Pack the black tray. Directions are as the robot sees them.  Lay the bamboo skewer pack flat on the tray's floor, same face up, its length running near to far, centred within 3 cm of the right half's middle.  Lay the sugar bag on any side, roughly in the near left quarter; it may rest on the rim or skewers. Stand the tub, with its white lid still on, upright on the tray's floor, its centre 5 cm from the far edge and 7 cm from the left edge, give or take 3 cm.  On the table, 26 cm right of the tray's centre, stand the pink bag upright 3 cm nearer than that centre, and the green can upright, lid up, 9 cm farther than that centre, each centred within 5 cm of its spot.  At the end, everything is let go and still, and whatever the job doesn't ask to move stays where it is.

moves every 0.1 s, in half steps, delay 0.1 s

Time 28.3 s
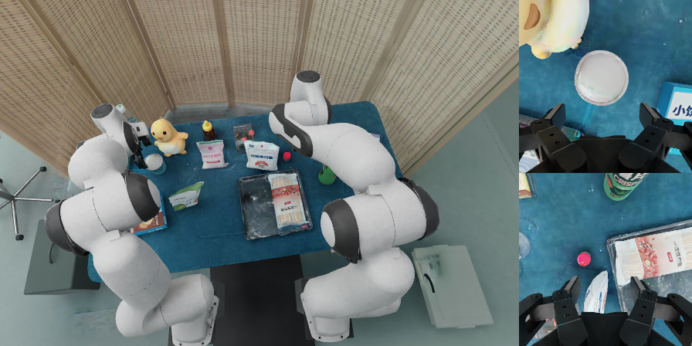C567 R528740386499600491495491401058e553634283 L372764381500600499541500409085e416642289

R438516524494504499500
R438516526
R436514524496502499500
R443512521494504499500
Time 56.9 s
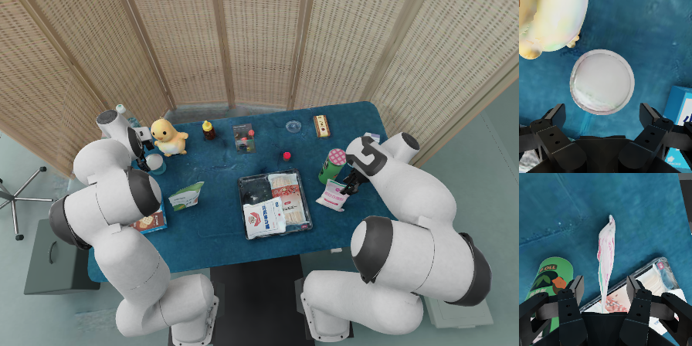C567 R581756346467594493460479411050e565626261 L372773381500600499542499409085e415645293

R516438502 L500534502
R508448499 L501526504
R508444501 L503526504
R506464499 L502518502
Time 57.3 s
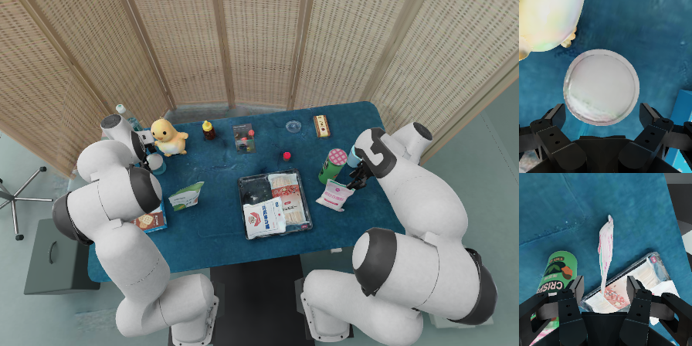C567 R583744346466594493460479411050e564626255 L372779381500600499542499409085e414648295

R504476497 L503510504
R500478498 L507504505
R500468502 L511508506
R500472500 L507508505
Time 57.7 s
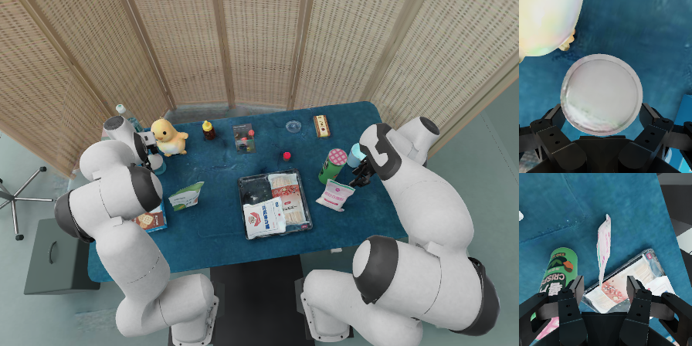C567 R584738346466594493460479411050e564625251 L373782382500600499541499409085e414649297

R500492498 L509506507
L509506507
L513506508
L509506505
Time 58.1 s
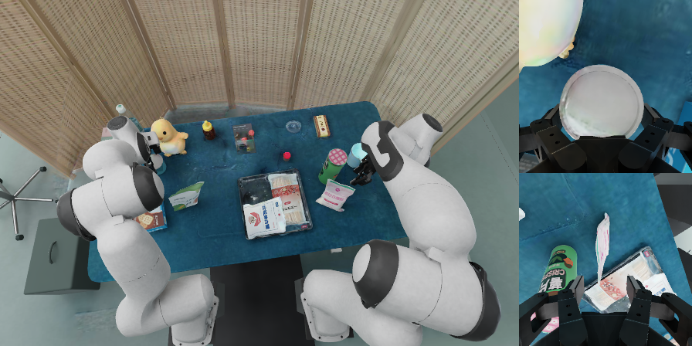C567 R584735346466594493460479411050e564625250 L375783383500600499541499409085e414650298

L507504507
L509506507
L507506505
L504504503500500500460
